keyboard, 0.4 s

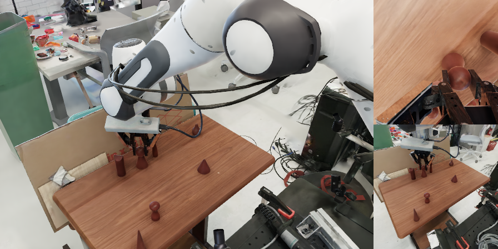R -139 654 738, 0 100 0, -100 0 6, 31. Camera 713, 0 60 80, 100 0 0

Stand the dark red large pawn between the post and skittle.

> x31
